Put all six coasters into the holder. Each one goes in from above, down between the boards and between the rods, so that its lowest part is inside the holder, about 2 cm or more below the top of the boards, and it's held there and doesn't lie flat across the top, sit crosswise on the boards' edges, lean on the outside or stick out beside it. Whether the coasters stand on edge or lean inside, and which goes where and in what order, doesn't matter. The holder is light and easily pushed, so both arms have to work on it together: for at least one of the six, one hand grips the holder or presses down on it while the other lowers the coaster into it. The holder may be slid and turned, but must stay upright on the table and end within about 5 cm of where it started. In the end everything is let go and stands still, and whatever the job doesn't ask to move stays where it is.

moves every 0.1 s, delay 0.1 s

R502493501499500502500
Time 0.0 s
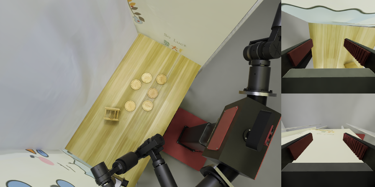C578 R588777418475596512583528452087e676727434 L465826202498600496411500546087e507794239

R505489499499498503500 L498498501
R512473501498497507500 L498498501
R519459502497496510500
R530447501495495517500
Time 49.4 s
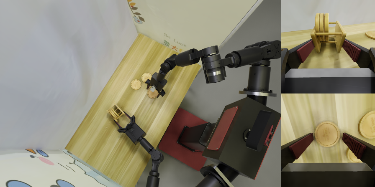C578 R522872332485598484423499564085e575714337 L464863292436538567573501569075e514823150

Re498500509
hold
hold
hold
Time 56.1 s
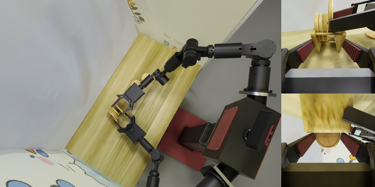C578 R459851296429522434568500427079e568765370 L464863292436538567573501569075e514823150

R500498500
R501496501
R503495502
R507490507503500502500
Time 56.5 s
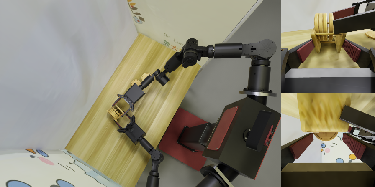C578 R460851295429523433569500427085e568763370 L464863292436538567573501569075e514823150

R510486512506499503500
R518483523520496508500
R525484531535492514500
R531487541543487515500
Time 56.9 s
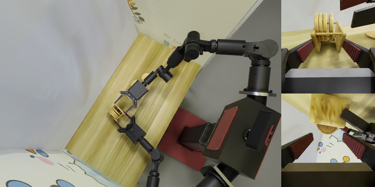C578 R466846301429530436571524434085e568749373 L464863292436538567573501569075e514823150

R536492546548483516500
R539498551548479516500
R542503553546477513500
R543510554546472511500
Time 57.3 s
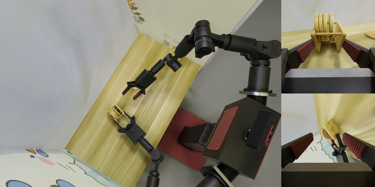C578 R481844321435555447569571488085e572721369 L464863292436538567573501569075e514823150

R542513554545469510500
R541517551542465508500
R540520548540464505500
R534521544538461503500
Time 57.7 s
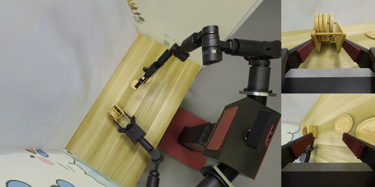C578 R499851342448576462545563563085e575710356 L464863292436538567573501569075e514823150

R531522538535459500500
R524521529533456498500e500504482
R517518521530455496500e499506482
R508512513524458495500
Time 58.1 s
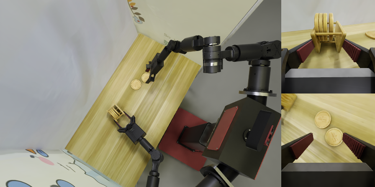C578 R511860357467592479493520598085e575710345 L464863292436538567573501569075e514823150

R505510507519463494500
R502507503511476496500e497508493
R501505501505488498500e498501507
R500502501502496500500
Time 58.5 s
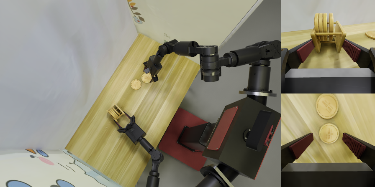C578 R513863359480597489451500587085e574715338 L464863292436538567573501569075e514823150

hold
hold
hold
hold
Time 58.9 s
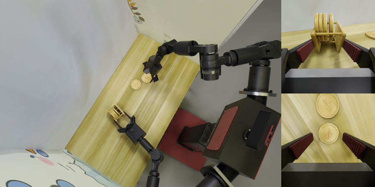C578 R513864359480598490449499586085e574715340 L464863292436538567573501569075e514823150

R500505501
R499511502
R499513503
R500513503e495505518
R500513502e496503520
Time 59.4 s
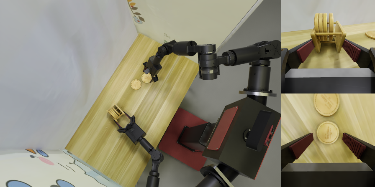C578 R513868360480598490449498586085e573717341 L464863292436538567573501569075e514823150

R500511500
R500508499
R500506500
R500503500
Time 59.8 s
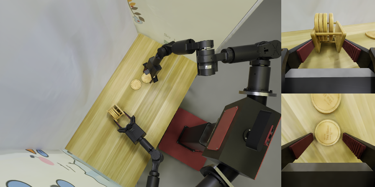C578 R513872360480598490450499586085e572718346 L464863292436538567573501569075e514823150

Re499500507
Re500499507
hold
hold
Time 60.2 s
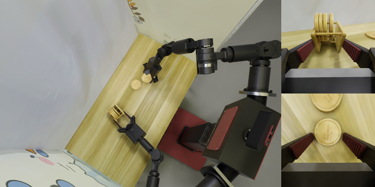C578 R513873361481598490449499586085e571718348 L464863292436538567573501569075e514823150

hold
R500500500500500500495
R500500500500500500495
R500500500500500500495
R500500500500500500490
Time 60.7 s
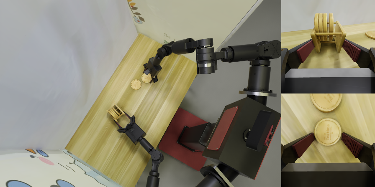C578 R513873361481598490449499586080e571718348 L464863292436538567573501569075e514823150

R500500501500500500490
R500500500500500500490
R498500501500501500490
R500500500500500500495
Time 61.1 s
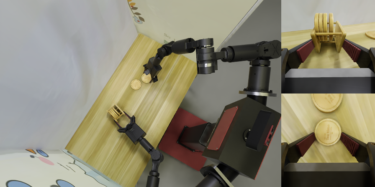C578 R513872360481598490449499586075e571718348 L464863292436538567573501569075e514823150

R500500500500499500495
R500500500500500500495
R500500500500500500505
R500497500
R500495500
R498489498499504499500
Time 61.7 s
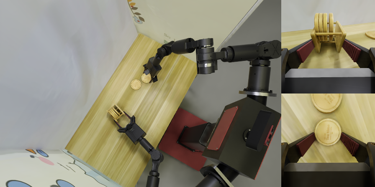C578 R513872360481598490449499586075e572717348 L464863292436538567573501569075e514823150

R497484496498508499500
R492478492495519499500e507487493
R488473486492531498500e508487489
R482470477490535498500
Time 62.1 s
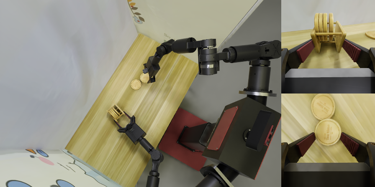C578 R510865358480597488471506596075e573714345 L464863292436538567573501569075e514823150

R476468470488538498500
R471469462485539499500
R468471459484538500500e507490494
R465473455480538499500e505491504
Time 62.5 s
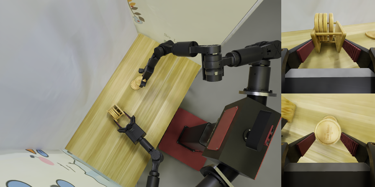C578 R501853345474595482530525592075e576711338 L464863292436538567573501569075e514823150

R462474452478537500500
R462477451474538500500
R462480450471537499500e498498518
R463484452467536497500e493504533
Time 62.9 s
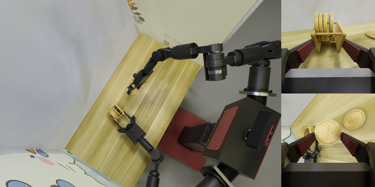C578 R486843326461587469573550548075e577709340 L464863292436538567573501569075e514823150

R462485455464535498500
R467490459459533496500
R471493463455532494500
R476498474451528492500
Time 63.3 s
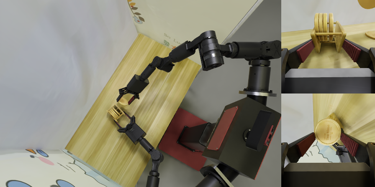C578 R472837309446569452582556488075e574713352 L464863292436538567573501569075e514823150

R481500479448525492500
R487504490456518493500
R491506495463512494500
R494504497478506498500
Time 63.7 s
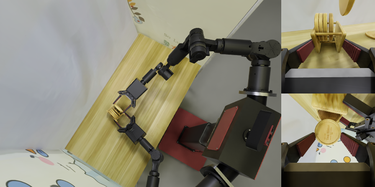C578 R464837299431532435571512431075e568738369 L464863292436538567573501569075e514823150

R498505499490502499500
R500507499496500500500
R500510500
R501508500
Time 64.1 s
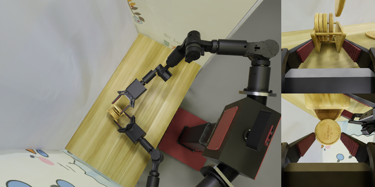C578 R462838299428522434568500427075e567749372 L464863292436538567573501569075e514823150

R500502499
hold
hold
R499504499
R497507498
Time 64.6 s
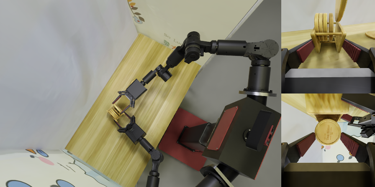C578 R462840299428522434568501427075e567751372 L464863292436538567573501569075e514823150

R497510498500501500500
R498511498
R499512498
R500512499
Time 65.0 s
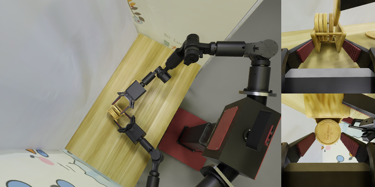C578 R461843298428522434568501426075e567754371 L464863292436538567573501569075e514823150

R500513500
R500513500
R500511499
R499510498
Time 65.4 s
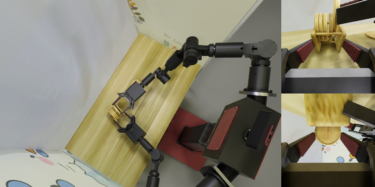C578 R460848298428522434567501426075e567760370 L464863292436538567573501569075e514823150

R498508498
R498505497
R499503498
hold
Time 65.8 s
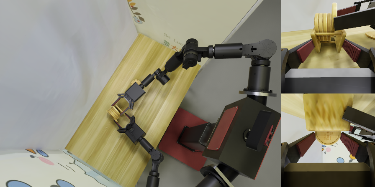C578 R460851297428522434567501426075e568763369 L463863292436538567572501569075e514823150

hold
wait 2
R500499500500500500514
R500499500500500500512
R500499500500500500510
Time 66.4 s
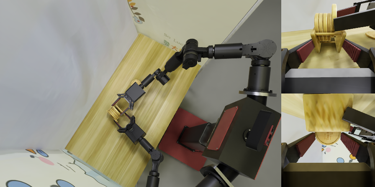C578 R460851297428522434567501426079e568763368 L463863292436538567573501569075e514823150

R500498500
R501496501
R502495503
R505491506502500500500
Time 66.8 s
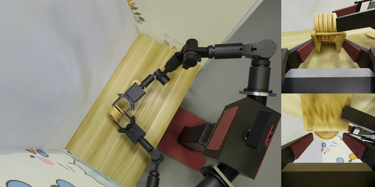C578 R461850296428522434568500427085e568762369 L463863292436538567573501569075e514823150

R507487509503499501500
R511484515515496506500
R515485521527493511500
R518486528536488514500
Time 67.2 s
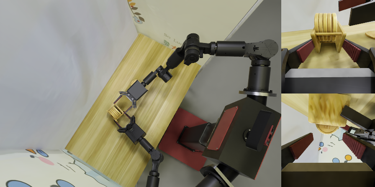C578 R465846300430527435571517431085e567751371 L463863292436538567573501569075e514823150

R521490533543484516500
R522496537545480517500
R523500538544477516500
R523506539542474514500
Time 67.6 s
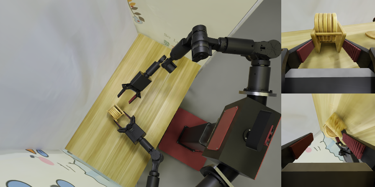C578 R473843315435550442572566477085e569727367 L463863292436538567573501569075e514823150

R524509539541472512500
R523513539540468512500
R523516538539466511500
R521518536537463509500
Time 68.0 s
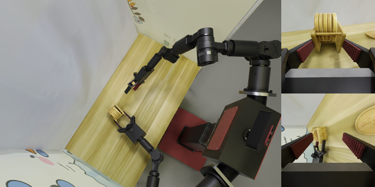C578 R483848330447571453551570549085e572717357 L463863292436538567573501569075e514823150

R519519534535462506500
R516520529533459505500
R514520524531458503500e498508486
R511518517528456501500e496512486
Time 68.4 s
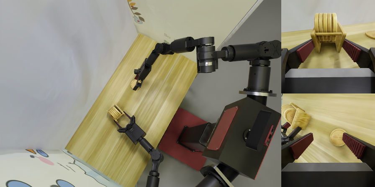C578 R490855342461586466510540591085e572716349 L463863292436538567573501569075e514823150

R507515513526454500500
R505512508521460498500
R503509504516468497500
R501506502510480498500
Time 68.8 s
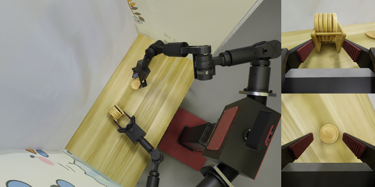C578 R494862348478596481451506587085e570723342 L463863292436538567573501569075e514823150

R500504501505490499500e498503507
R500502501501497500500e499498510
hold
hold
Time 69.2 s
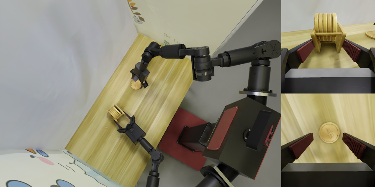C578 R494864347483598486435500576085e569725342 L463863292436538567573501569075e514823150

hold
hold
R499505501
R498510503
R498513503
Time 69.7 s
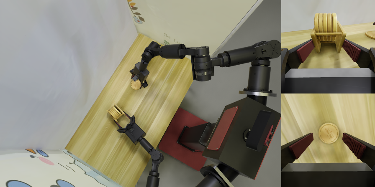C578 R494865348483597486435500576085e569726342 L463863292436538567573501569075e514823150

R498513503
R499512502e497508511
R500511500e497506512
R499508499
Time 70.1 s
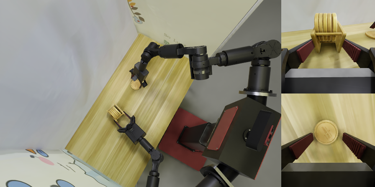C578 R493870349483598487435499576085e568729345 L463863292436538567573501569075e514823150

R500506500
R500503500
hold
hold
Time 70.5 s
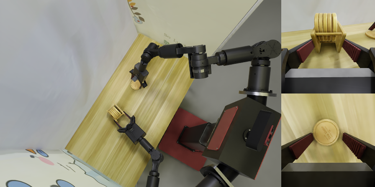C578 R493872349483598486435499576085e567731346 L463863292436538567573501569075e514823150

hold
R501502498
R501503495
R501502496
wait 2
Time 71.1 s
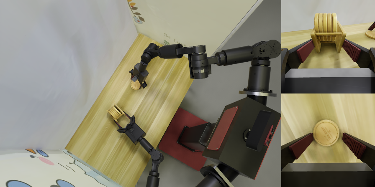C578 R493872349482597487435499576085e567731346 L463863292436538567573501569075e514823150

hold
R501500500500500500495
R501500500500500500495
R500500500500500500490
R500500500500500500490
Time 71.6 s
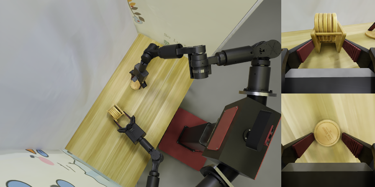C578 R493872349482597486435499576079e567731346 L463863292436538567573501569075e514823150

R500500500500500500490
R500500500500500500490
R500500500500500500495
R500500500500500500495
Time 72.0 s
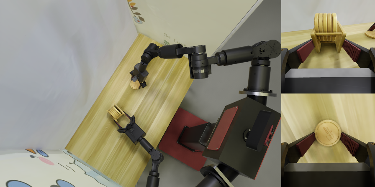C578 R493872349482597486435499576075e567731346 L463863292436538567573501569075e514823150

R500500500500500500495
R500500500500500500505
R500498500
R500495500
R499489499500504499500
R498484498499508499500
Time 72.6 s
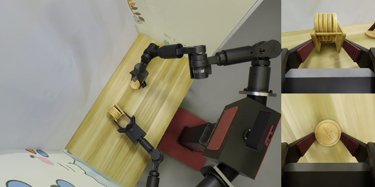C578 R493871348482597486437499577075e567730346 L463863292436538567573501569075e514823150

R495477493496521498500e504485498
R494472489493535496500e506483496
R490469481489539496500
R487468477488542497500
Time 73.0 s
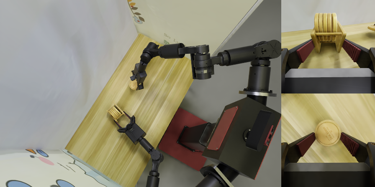C578 R491862344482597485472509595075e569724343 L463863292436538567573501569075e514823150

R484469473486543498500
R483470469483543498500
R481472466480543498500
R480474464478542498500e508483503
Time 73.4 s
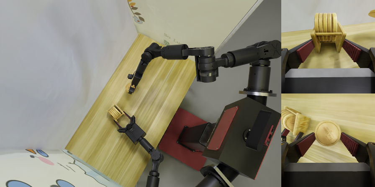C578 R486851335475594479529528591075e572719339 L463863292436538567573501569075e514823150

R480477462474541498500e505484514
R478478462471539498500
R478482464467539496500
R479485464464538496500
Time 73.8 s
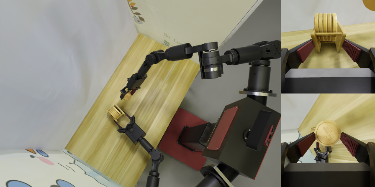C578 R477842320460585465574552543075e574713341 L463863292436538567573501569075e514823150

R480489468459536495500e492512557
R481492470455534493500e489527558
R483496480450530491500
R486499484448526492500
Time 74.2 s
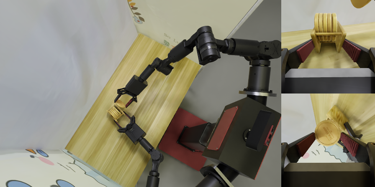C578 R467836304440557444580547462075e572721362 L463863292436538567573501569075e514823150

R490504493456519493500
R493506497463513494500
R495504497477506498500
R498505500490502499500
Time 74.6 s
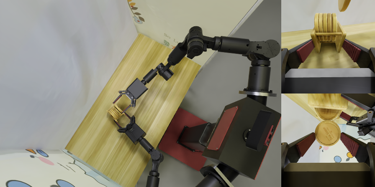C578 R464837299429526434569505428075e568743374 L463863292436538567573501569075e514823150

R499506500497501500500
R499509500
R500507500
R500503500
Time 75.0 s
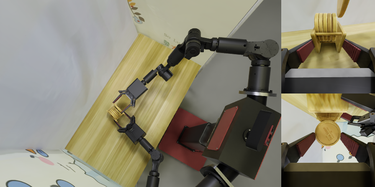C578 R463839300428522434568501426075e568750376 L463863292436538567573501569075e514823150

hold
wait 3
R499502499
R498504498
R498506497
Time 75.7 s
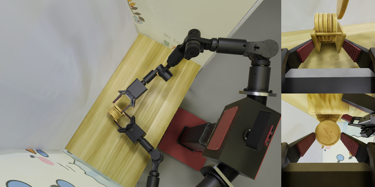C578 R463840300428522435567501426075e568751375 L463863292436538567573501569075e514823150

R498506497
R499506498
R500506499
R500507500
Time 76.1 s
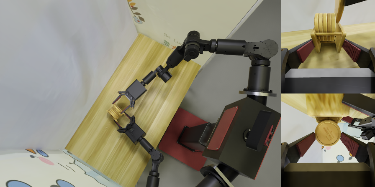C578 R462842299428522434567501426075e568754374 L463863292436538567573501569075e514823150

R500507500
R500508500
R501510500
R501511500
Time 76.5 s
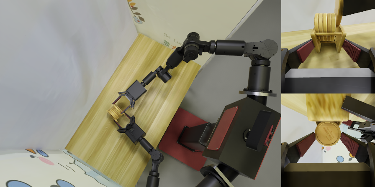C578 R462845299428522435567501426075e568756374 L463863292436538567573501569075e514823150

R500511500
R500510500
R500510500
R501508500
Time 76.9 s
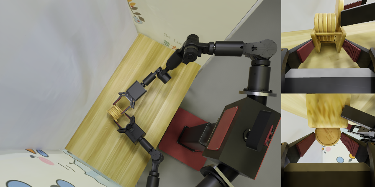C578 R462849299428522435567501426075e568760373 L463863292436538567573501569075e514823150

R501506500
R500503500
hold
hold
